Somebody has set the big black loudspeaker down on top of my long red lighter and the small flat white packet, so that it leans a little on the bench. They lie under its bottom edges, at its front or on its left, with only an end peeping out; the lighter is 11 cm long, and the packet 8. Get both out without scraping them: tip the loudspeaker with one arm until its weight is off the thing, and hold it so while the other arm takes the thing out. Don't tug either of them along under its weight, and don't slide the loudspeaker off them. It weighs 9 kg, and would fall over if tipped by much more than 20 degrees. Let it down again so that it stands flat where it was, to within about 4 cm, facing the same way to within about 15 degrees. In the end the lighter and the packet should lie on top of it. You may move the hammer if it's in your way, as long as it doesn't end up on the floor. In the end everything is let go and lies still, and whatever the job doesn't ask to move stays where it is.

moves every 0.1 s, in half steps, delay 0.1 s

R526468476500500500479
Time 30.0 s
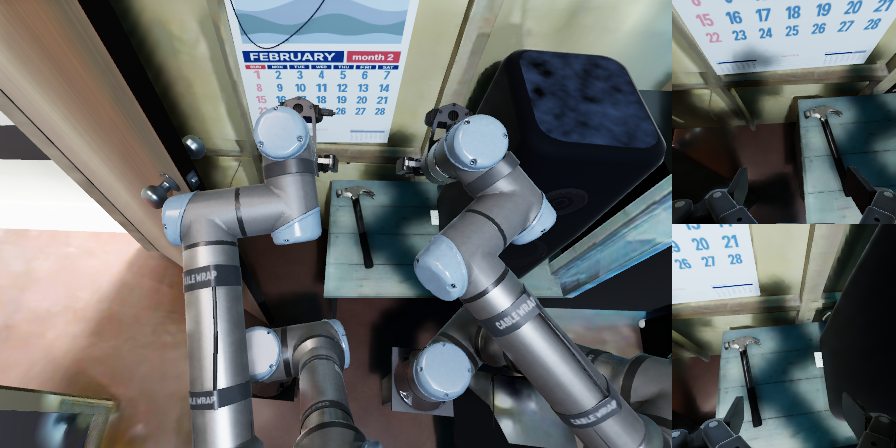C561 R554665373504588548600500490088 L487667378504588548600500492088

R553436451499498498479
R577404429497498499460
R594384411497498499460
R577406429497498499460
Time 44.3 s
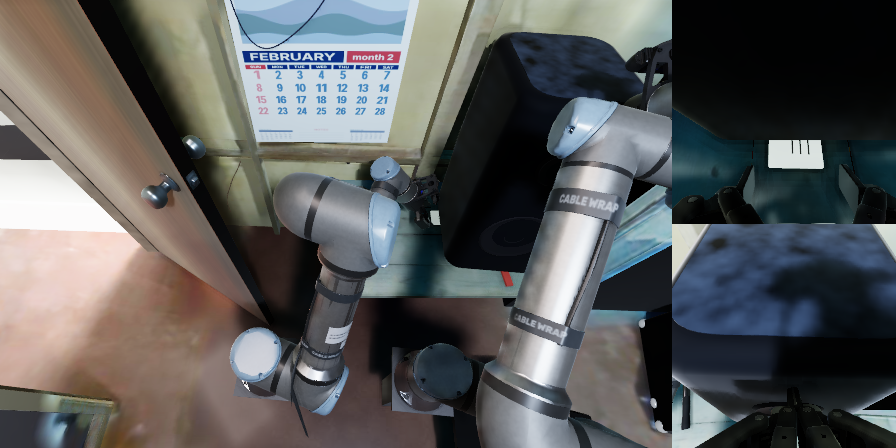C561 R624632372502586551600500497000 L586766404560580499499500400078

L507504500
L509504499
L509504499
L509504499
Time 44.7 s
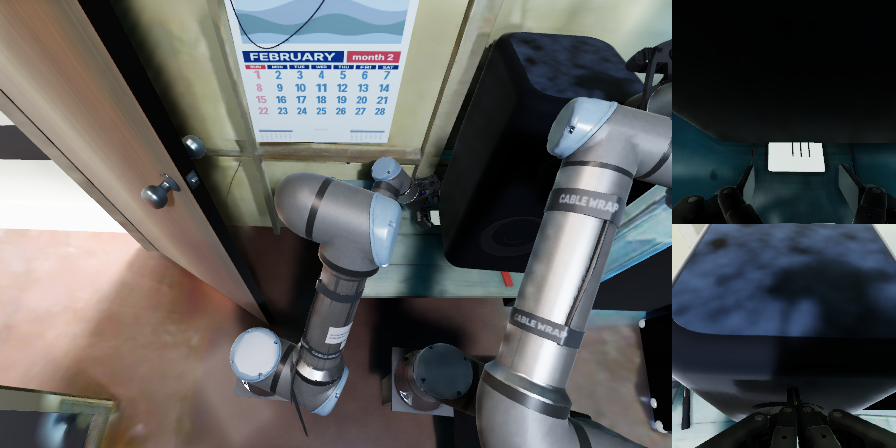C561 R624632372502586551600500497000 L587766404560580499499500400078

L507504500
L507506500
L507506500
L507506500
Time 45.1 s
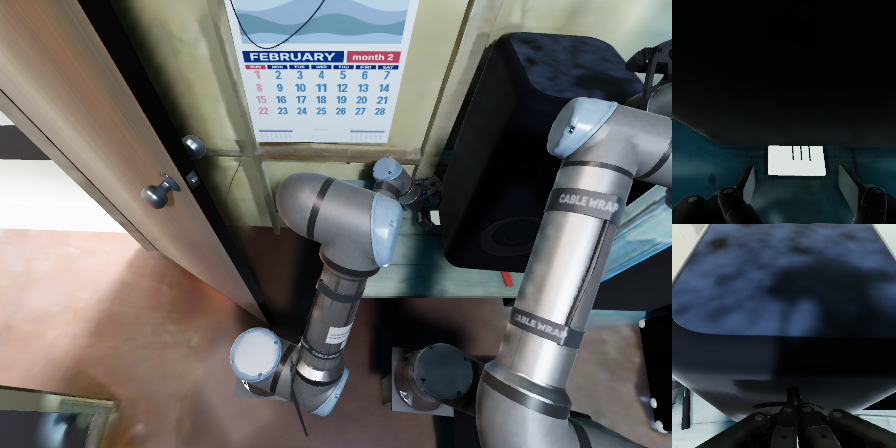C561 R624632372502586551600500497000 L588767404560580499499500400078

L507504500
L507504500
L507504500
L507504500
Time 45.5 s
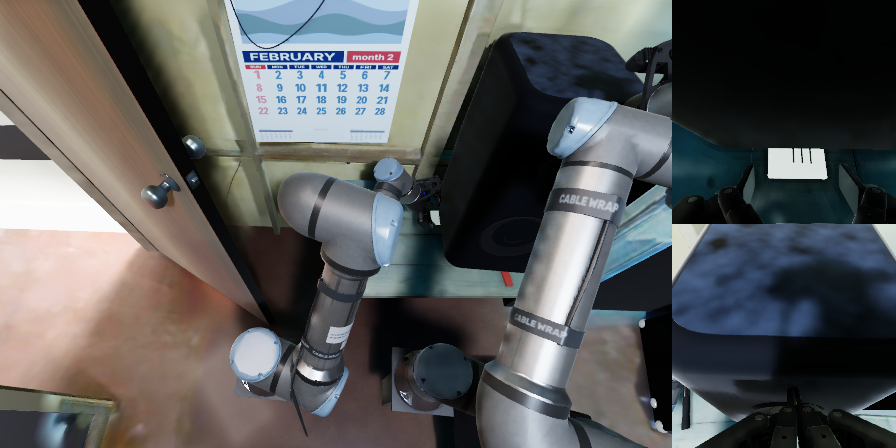C561 R624632372502586551600500497000 L588767404560580499499500400078

L507504500
L509504499
L509504499
L509504499
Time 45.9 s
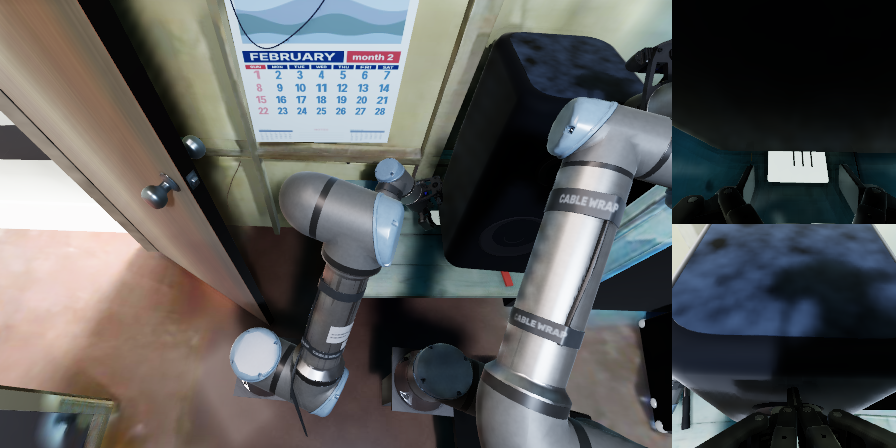C561 R624632372502586551600500497000 L589768404560580499499500400078

L507504500
L507504500
L505504501
L504504500
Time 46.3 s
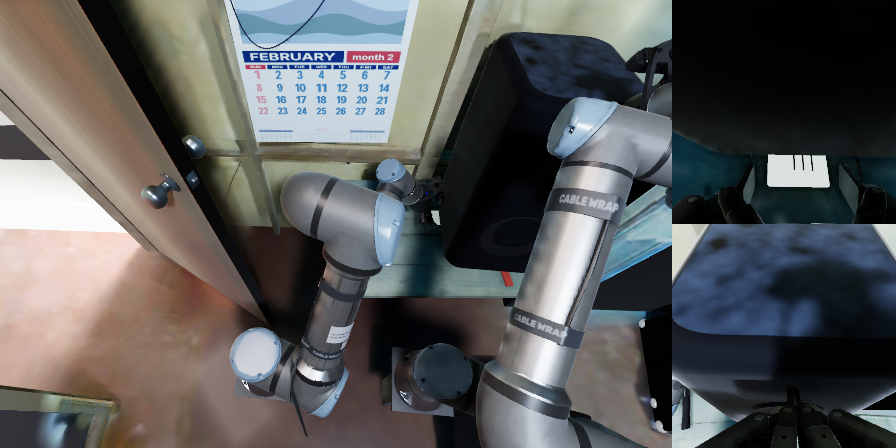C561 R624632372502586551600500497000 L590768404560580499499500400078

L503504501
L502504499
L502506499
L500506500
L500506500
L500506500
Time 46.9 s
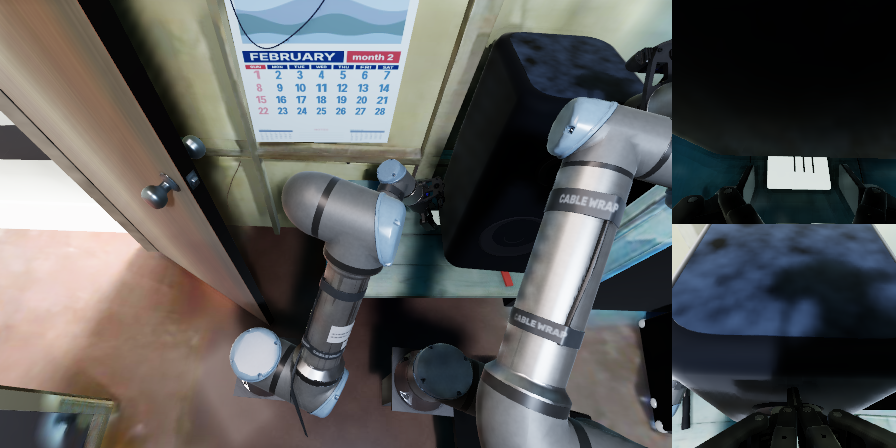C561 R624632372502586551600500497000 L591769404560580499499500400078

L500506500
L500506500
L500506500
L500506500
